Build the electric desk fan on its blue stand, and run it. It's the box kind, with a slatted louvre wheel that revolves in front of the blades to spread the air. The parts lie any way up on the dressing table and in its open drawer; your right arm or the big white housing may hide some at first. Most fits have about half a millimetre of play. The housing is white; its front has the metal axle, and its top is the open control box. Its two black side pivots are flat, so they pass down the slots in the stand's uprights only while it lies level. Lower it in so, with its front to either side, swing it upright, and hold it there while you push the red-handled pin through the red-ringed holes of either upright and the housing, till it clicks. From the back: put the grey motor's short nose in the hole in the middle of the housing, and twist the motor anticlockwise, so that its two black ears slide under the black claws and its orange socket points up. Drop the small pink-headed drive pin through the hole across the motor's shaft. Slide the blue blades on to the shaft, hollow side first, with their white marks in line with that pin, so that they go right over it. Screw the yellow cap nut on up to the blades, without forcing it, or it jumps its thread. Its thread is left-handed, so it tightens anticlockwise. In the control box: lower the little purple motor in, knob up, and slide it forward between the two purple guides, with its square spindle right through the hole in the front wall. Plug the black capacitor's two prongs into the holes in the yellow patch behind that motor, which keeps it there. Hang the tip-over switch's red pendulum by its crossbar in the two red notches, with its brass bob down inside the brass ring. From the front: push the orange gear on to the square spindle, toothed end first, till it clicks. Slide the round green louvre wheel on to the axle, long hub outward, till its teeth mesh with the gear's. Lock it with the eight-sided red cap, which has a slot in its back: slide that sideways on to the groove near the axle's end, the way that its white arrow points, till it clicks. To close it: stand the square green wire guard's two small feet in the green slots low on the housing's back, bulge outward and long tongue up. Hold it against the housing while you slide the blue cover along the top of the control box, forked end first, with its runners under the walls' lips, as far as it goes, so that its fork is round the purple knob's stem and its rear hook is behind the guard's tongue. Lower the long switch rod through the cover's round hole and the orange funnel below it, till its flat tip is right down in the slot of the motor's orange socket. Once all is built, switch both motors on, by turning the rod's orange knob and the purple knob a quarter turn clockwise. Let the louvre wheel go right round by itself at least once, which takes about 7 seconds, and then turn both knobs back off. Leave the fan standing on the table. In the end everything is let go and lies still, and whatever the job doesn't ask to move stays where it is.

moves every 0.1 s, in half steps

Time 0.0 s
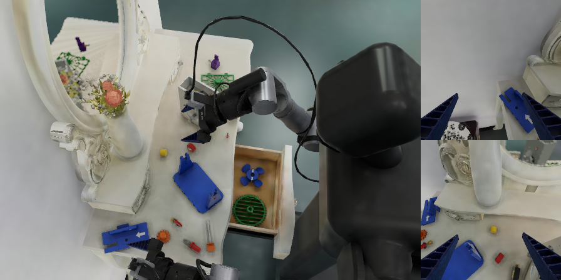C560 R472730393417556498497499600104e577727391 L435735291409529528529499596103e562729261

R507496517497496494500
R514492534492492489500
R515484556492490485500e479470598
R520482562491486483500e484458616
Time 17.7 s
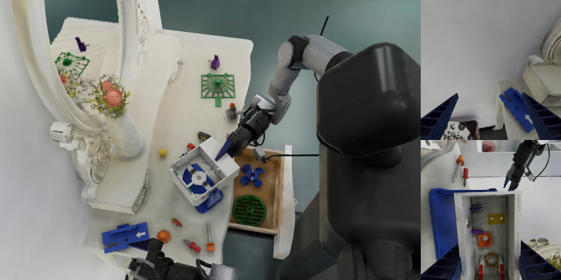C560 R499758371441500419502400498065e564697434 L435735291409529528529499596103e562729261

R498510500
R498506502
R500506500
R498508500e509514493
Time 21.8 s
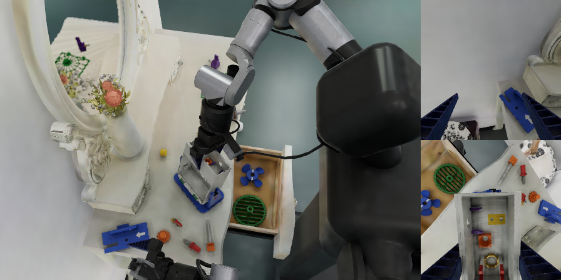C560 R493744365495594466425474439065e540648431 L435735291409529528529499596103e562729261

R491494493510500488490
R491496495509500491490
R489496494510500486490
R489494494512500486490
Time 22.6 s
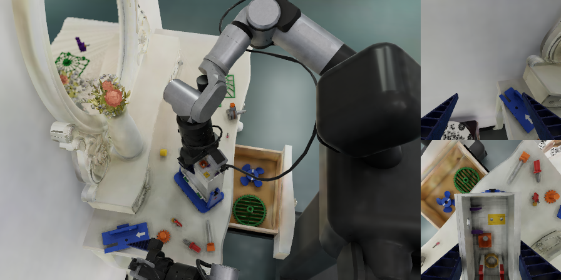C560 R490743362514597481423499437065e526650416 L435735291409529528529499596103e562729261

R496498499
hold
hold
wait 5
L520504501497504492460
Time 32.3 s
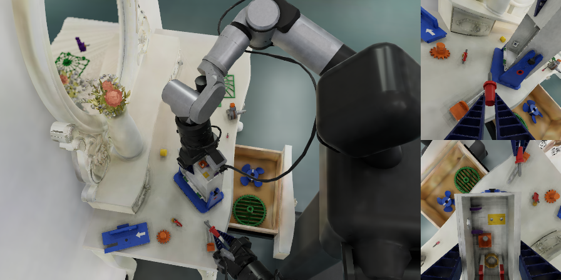C560 R489743362514597482423499437065e526649415 L500769322443530577562455564016e574711223

L548502535530510485490
L548504535530510485490
L527504520515506492490
L520504521511506494490
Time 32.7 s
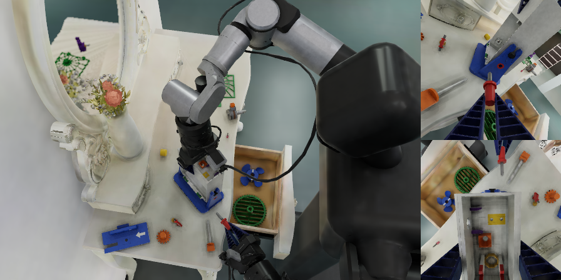C560 R489743362514597482423499437065e526649415 L508769328450521584560439551016e566710222

L519498529515504494490
L521502529513504494490
L513500516510504496490
L498500512
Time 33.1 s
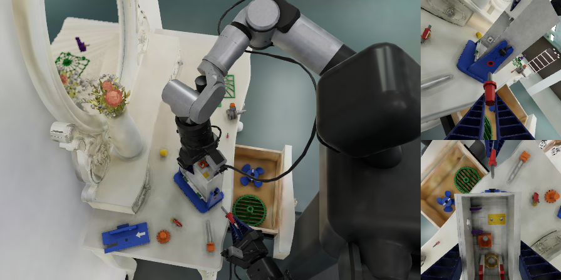C560 R489743362514597482423499437065e526649415 L512769332453516587559433545016e563712224

L488500516
L489498518
L488498512
L488498512
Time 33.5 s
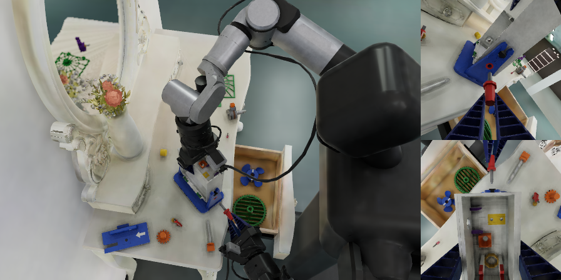C560 R489743362514597482423499437065e526649415 L510769335453516587559433544016e562713226

L488498512
L488498512
L491500507
L495500505
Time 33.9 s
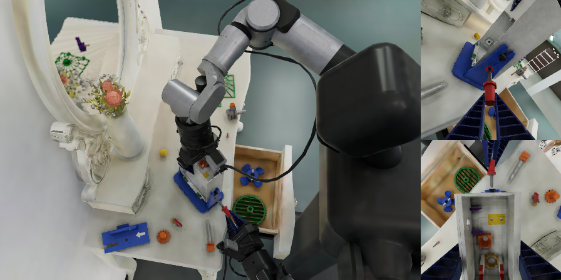C560 R489743362514597482423499437065e526649415 L509769337453516587559433544016e561714227

hold
hold
L496500501
L496500501
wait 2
L495500505497498505490
L491502509495498509490
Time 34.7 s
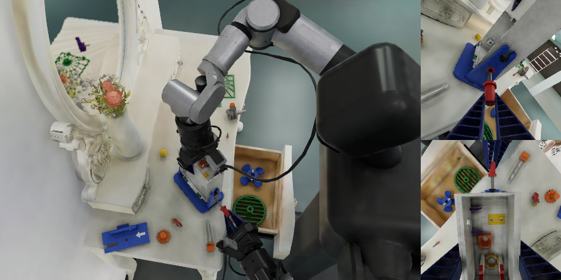C560 R489743362514597482423499437065e526649415 L508769338452516586561435546016e562715228

L494500511
L493500509
L493500509
L493500509
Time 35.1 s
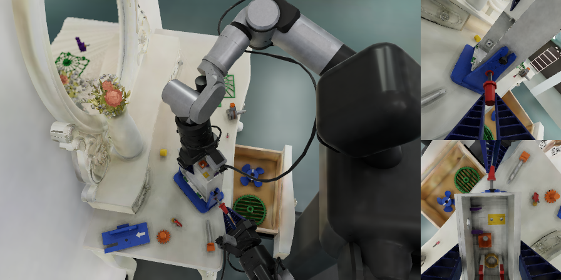C560 R489743362514597482423499437065e526649415 L506769340452516586561436546016e562717230

L491500509
L491500509
L492500511
L490500512
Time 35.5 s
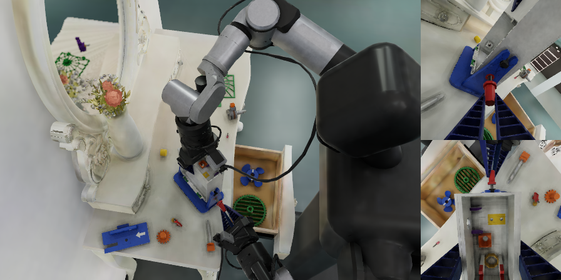C560 R489743362514597482423499437065e526649415 L504769342452516586562436546016e561717232

L493500507
hold
hold
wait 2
L497500505
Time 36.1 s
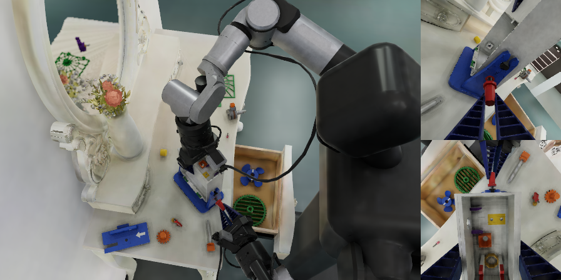C560 R489743362514597482423499437065e526649415 L504769343452516586562436546016e560718232

L493500509
L492500511
L492500511
L491500509
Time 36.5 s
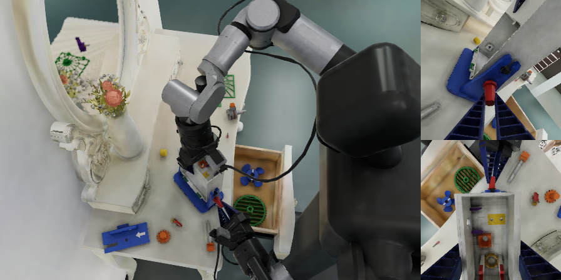C560 R489743362514597482423499437065e526649415 L502769345452516586561436546016e559719234

L491500509
L495500507
hold
hold
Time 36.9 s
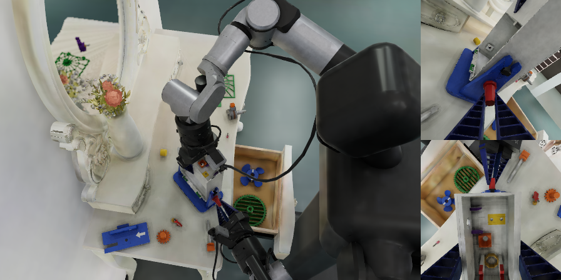C560 R489743363514597482422499437065e526649415 L501769346452516586561436546016e559719235

hold
L500500500498500502516
L500500500498500502516
L500500500500500500513
hold
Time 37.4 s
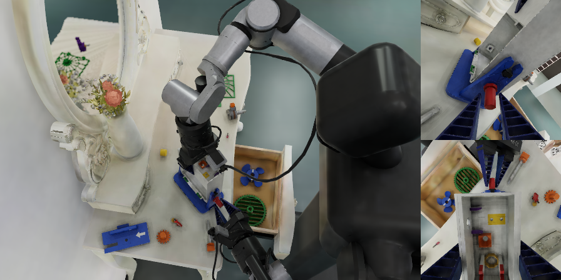C560 R489743362514597481423499437065e526649415 L501769346451516586562437547031e559719235

hold
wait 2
L508496489
L514494475
L522492462
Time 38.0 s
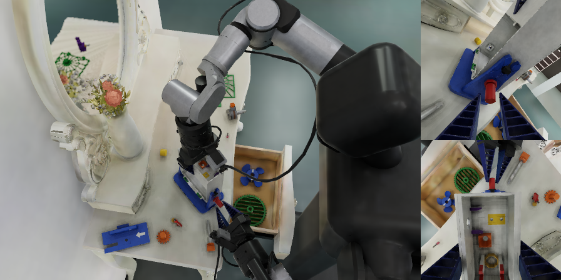C560 R489743362514597481423499437065e526649415 L503768342451516586562437547031e560717232

L528490457
R498488500 L529490455
R500476500 L529490455
R500472500500486500490 L528492457
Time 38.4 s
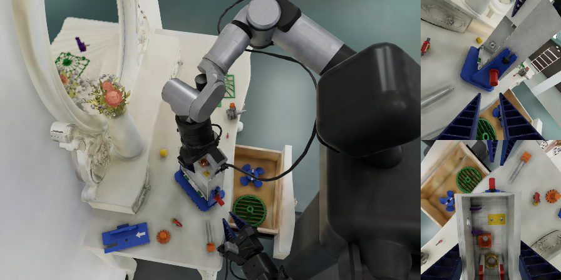C560 R490741363515597483424501435065e526649415 L508767333451516586562437547031e563712225

R497474496498470500490 L528492459
R495478497498466500490 L517494477
R495480497498466500490 L507498495
R497480496498466502490e495478483 L502496502
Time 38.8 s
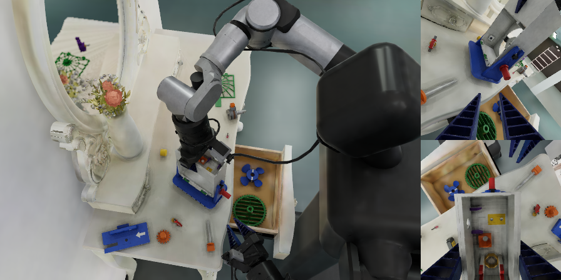C560 R490738363520597487444500417065e525648413 L511766329452516586562437547031e565709221

R497480496500466502490e495474481
R496486499502464500490
R498494500500464500490
R498494498498466500490
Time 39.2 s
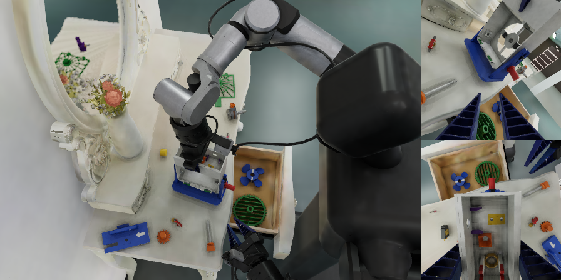C560 R490736364522597493466501406065e524646410 L511766329452516586562437547031e565709221

R498494498500466500490e495486481
R498496498500466500490e494482477
R496496501500464500490
R494496501500466500490
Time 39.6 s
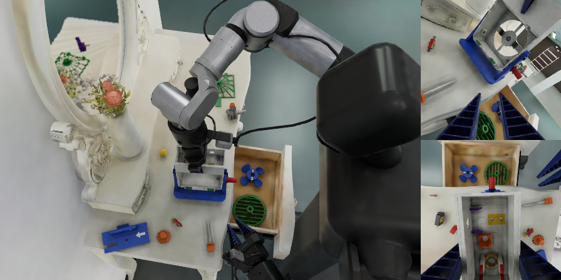C560 R490736364524597500497501400065e522644406 L511766329452516586562437547031e565709221

R496496501500466500490
R495496497500464500490e495486481
R497496496500464500490e497484478
R496494501500466500490
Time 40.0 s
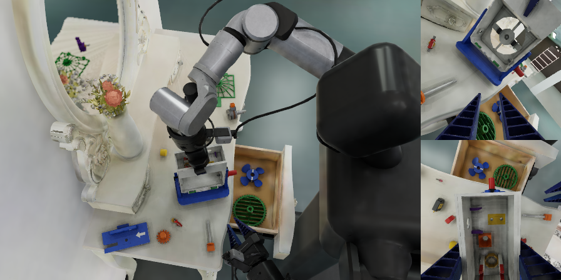C560 R490736364523597507524501403065e521643403 L511766329452516586562437547031e565709221

R494496501500466500490
R496496499502464500490
R495494497500464502490
R496494499500466500490
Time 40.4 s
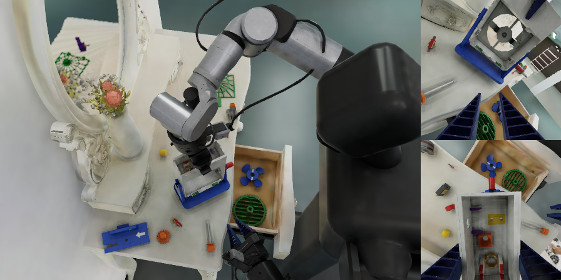C560 R489736364521597514550501413065e520643401 L511766329452516586562437547031e565709221

R497494496500464500490
R497496496500464500490e500486486
R495494497500464500490e500484486
R496496499502466500490
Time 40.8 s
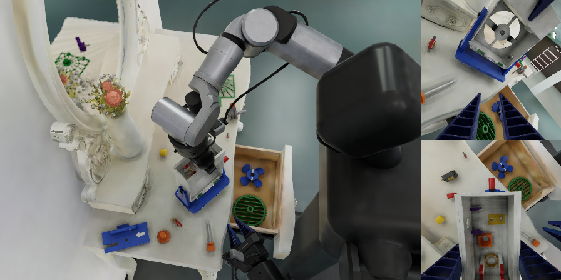C560 R489736363517597519572501430065e520641398 L511766329452516586562437547031e565709221

R496496501502464500490
R498496498500464500490
R497496496500464500490
R497496494500464500490
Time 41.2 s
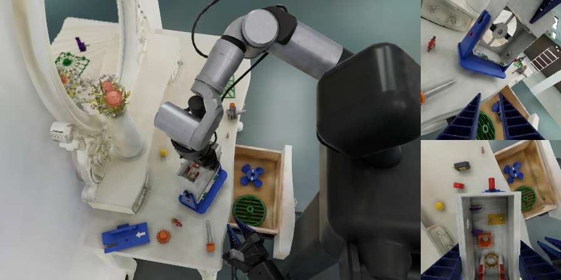C560 R488736363511597523588501453065e520641397 L511766329452516586562437547031e565709221

R497496494500464500490
R497494492500464500490
R497494492500464502490
R497496494500464502490
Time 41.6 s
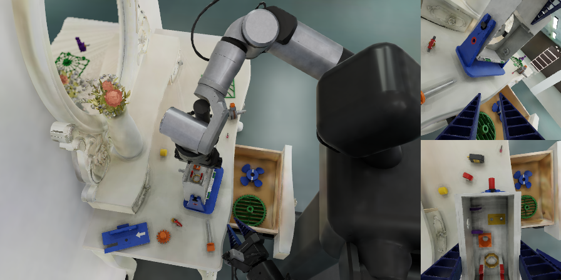C560 R488736362504596526598501479065e520641397 L511766329452516586562437547031e565709221

R497496494500464500490
R495494497500464500490
R495494495500464500490
R495494495500464500490
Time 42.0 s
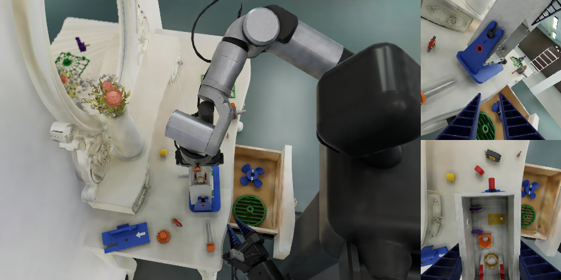C560 R488736361498596527600500507065e520640398 L511766329452516586562437547031e565709221

R497496492500464500490
R497496492500464502490
R497496494500464502490
R497496494500464500490
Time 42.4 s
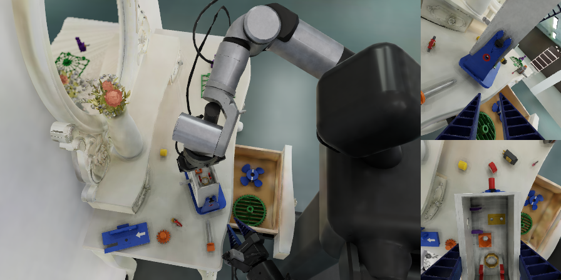C560 R487736360491596525594500534065e521640398 L511766329452516586562437547031e565709221

R497496494500466500490
R497498494500466500490
R497500494500464500490
R499502494500464500490
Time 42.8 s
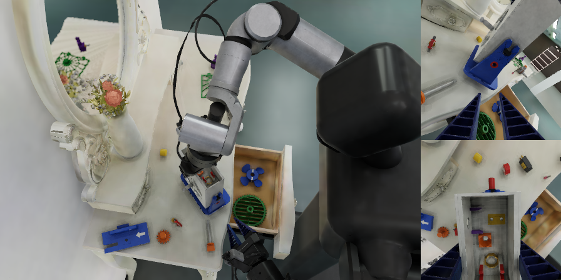C560 R487737359485596523583499556065e521639400 L511766329452516586562437547031e565709221

R499502494500464500490
R499502494500464500490
R499502494500464500490
R499500496498480500490
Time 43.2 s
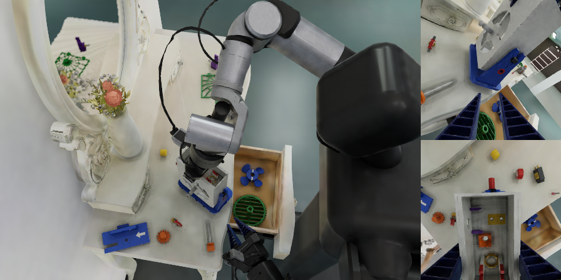C560 R488738358480596518563499577065e522640402 L511766329452516586562437547031e565709221

hold
R496496499
R496496499
R498496498
R498496500
R496496501
R496496499
R496496499
R496496499
R496496499
R496496499
hold
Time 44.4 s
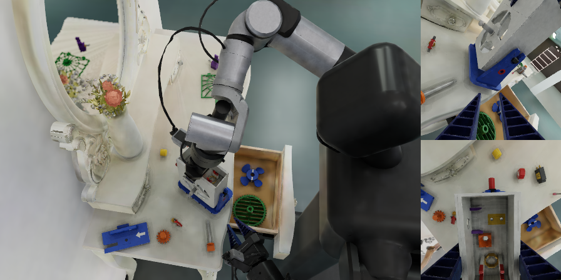C560 R487737358480596517563500578065e522640402 L511766329452516586562437547031e565709221

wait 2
R500506500
R500514500
R502514500
R504514501502502500490
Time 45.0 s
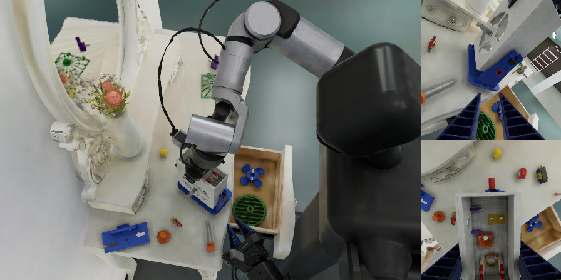C560 R487739357479596517563500578065e521640402 L511766329452516586562437547031e565709221

R502514502
R504514501
R504514501
R502516500
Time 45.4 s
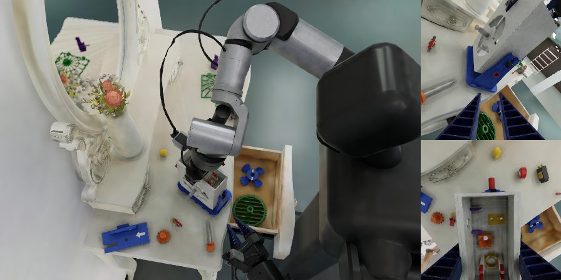C560 R487741357479596518563500577065e521641401 L511766329452516586562437547031e565709221

R502516500
R502510502
R502504502
R502504502
R502504502
R502504502
R502504502
R502504502
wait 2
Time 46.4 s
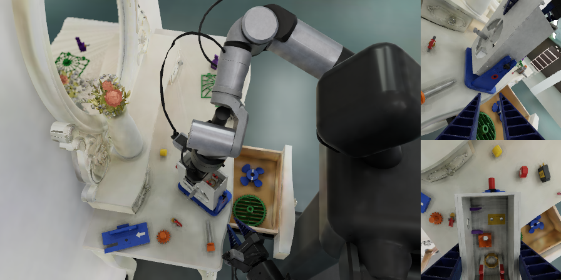C560 R487743357479596518563500577065e521642401 L511766329452516586562437547031e563709221

R502502502500500500516 L484498501502508498500
R502500500500500500516 L467494499501518496500
R508482497502500500513 L451494498501524496500
R513464494 L449494498501526494500
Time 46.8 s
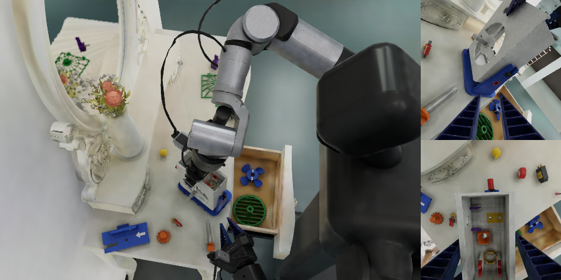C560 R488740357478596518564499577079e521640401 L504764329464516592564432536031e549704221

R514446488 L451496498499524496500
R516438487 L457496499502520498500
R514446488 L469498497502516498500
R505466493492512503500 L467500497500516498500
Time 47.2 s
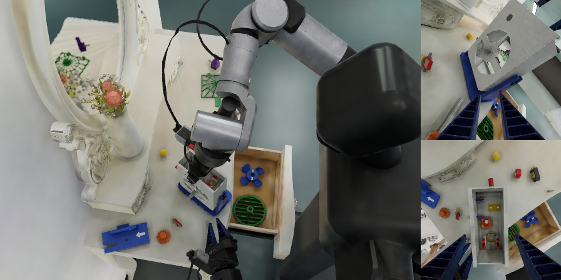C560 R490728355478596518565501576079e523634401 L497763328478515596566429526031e533699225

R495478497487526506500 L461498498499518496500
R490486500485530504500 L457496499500514498500
R488490500483530505500 L459496498500510500500
R486494502483532505500 L467498499500508498500
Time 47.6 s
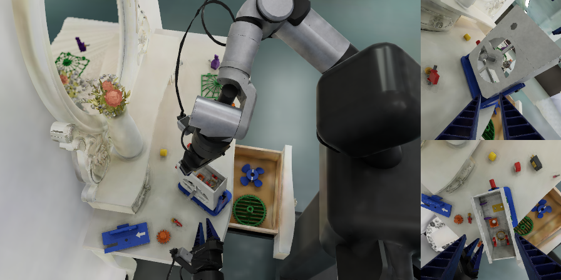C560 R487724355476596512580513558079e526633406 L489761328488514598566428519031e525697231

R486494502483532505500 L467498497500506500500
R484496503480532503500e509516531 L473500498
R485496504480532503500e509518533 L476500500
R485498504482532503500 L482498501
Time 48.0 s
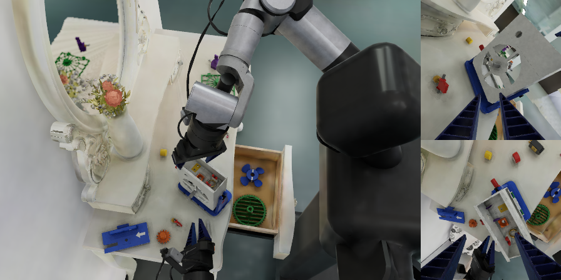C560 R482722356474597504591523534079e529635412 L484761328490514598567428517031e522697235

R486498502482530501500 L484498501
R486498504480532501500 L488500500
R485498506480532501500 L490500500
R485500506480530501500 L494500499
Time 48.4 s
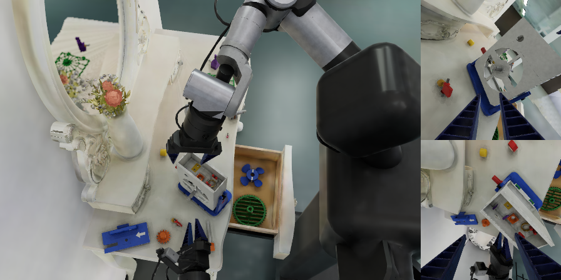C560 R478721357472596496596528508079e531636417 L481761327490514598567428517031e521697236

R485500504480532499500
R487502506480532499500
R487502506480530499500
R489504508479530497500
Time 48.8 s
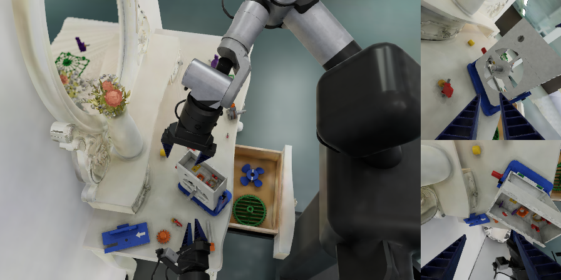C560 R474720358470595489594527480079e534637422 L481761327490514598567428517031e521697236

R489502508479530497500
R489504508479530497500
R489504508477530498500
R489506510477530496500
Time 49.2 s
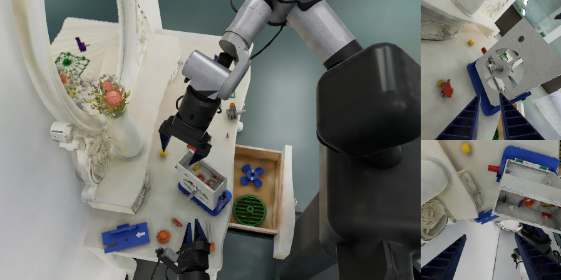C560 R471720360467592480587521455079e538639426 L481761327490514598567428517031e521697236

R489508510479530495500
R491508509477530496500
R494508513477528496500
R494510515477528494500
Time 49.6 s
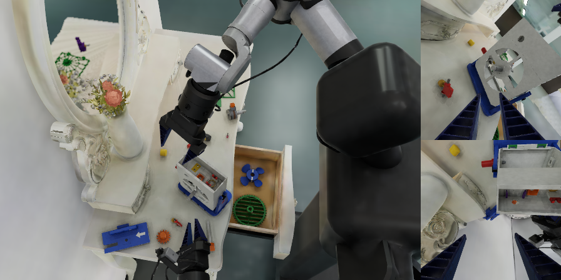C560 R468720362464589472575510434079e541641431 L481761328490514598567428517031e521697236

R494512513475526494500
R496514515474526492500
R499514516474528492500
R499514516474528492500
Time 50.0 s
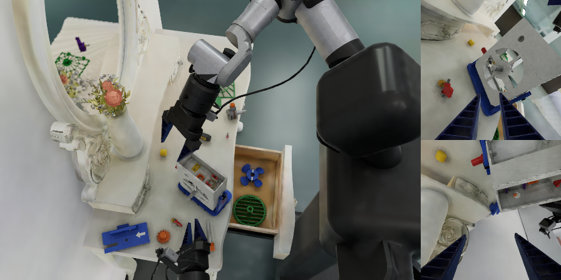C560 R466721366461585463560493420079e546644435 L481761328490514598567428517031e521697236

R503518518474526490500
R503520520472524490500
R501520522472524490500
R504520524472524490500
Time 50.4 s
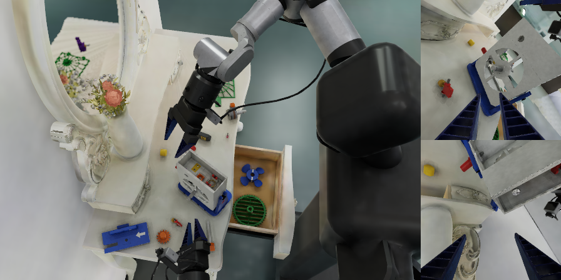C560 R466724369459578454544472414080e551647439 L481761328490514598567428517031e521697236

R506520523472524490500
R508522525472524488500
R508522525472522488500
R508524527472522488500
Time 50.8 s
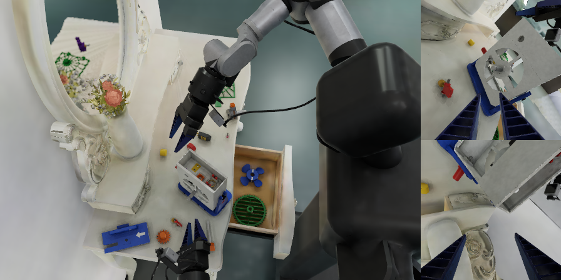C560 R468727374456571445527451417080e556652442 L481761328490514598567428517031e521697236

R511526529470522489500
R515526528470522489500
R515526530470522487500
R517526532470520487500
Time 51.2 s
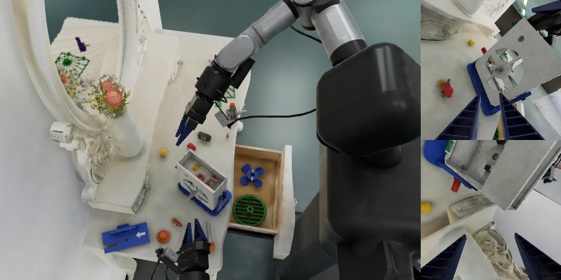C560 R470731380453561436510432427080e563660445 L481761328490514598567428517031e521697236

R519528531470520487500
R521530531469520485500
R523528531470520487500
R525528532470520487500
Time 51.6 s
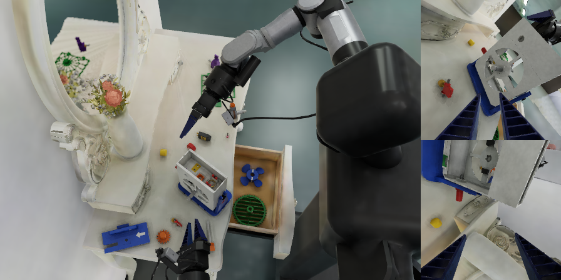C560 R474736386448550431494417444080e571668447 L481761328490514598567428517031e521697236

R527528530468520487500
R527526532468520487500
R531526531470520487500
R532524533470520489500
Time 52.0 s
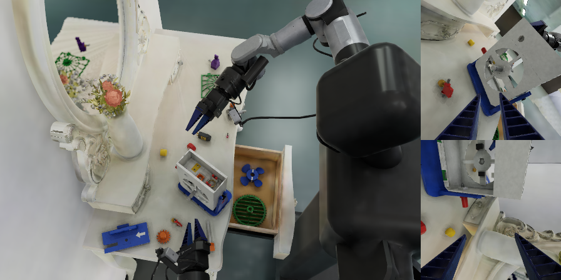C560 R479739391443540428482409464080e578674447 L481761328490514598567428517031e521697236

R533524531468520489500e545542491
R534526533468520489500e545540489
R536522533468520489500
R538522532470520489500
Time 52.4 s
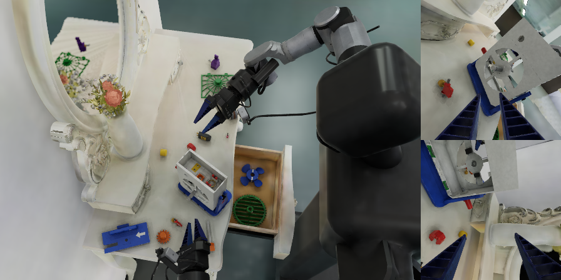C560 R486743398434525429471405493080e587683445 L481761328490514598567428517031e521697236

R539522530468520491500
R542522532468518491500
R542524534468518489500
R542522534468518489500
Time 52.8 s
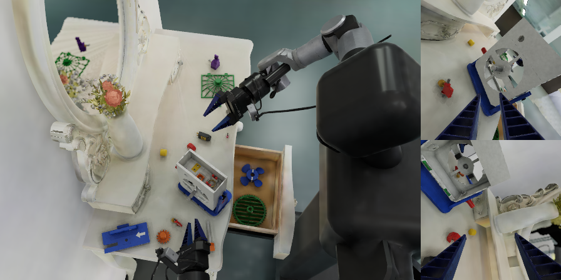C560 R494747405427513433465408520080e594688442 L481761328490514598567428517031e521697236

R544524534468518489500
R544524535468518489500
R546524535468518487500
R550528537467516485500
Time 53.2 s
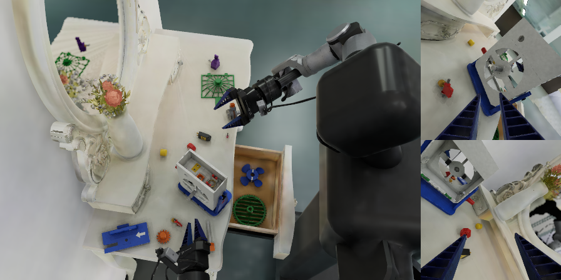C560 R503750412420504441463419546080e599692439 L481761328490514598567428517031e521697236

R550528537467516485500
R546530535471514484500
R541526530475512486500
R535522527482510489500
